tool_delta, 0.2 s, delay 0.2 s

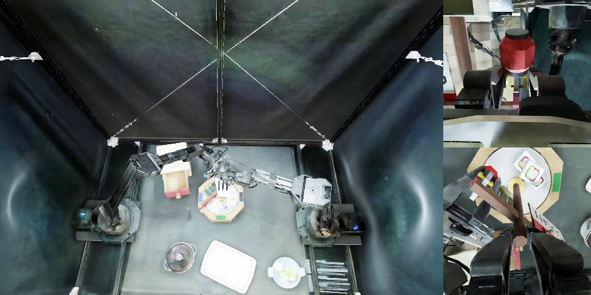R 8 1009 322, -1 100 0, -4 0 -100, 15. L 48 1098 372, 67 4 -74, 74 1 67, 23. Camera 1247, 1 90 44, 100 -1 0

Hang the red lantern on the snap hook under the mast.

R500500500500500500485 L491497500502501503519
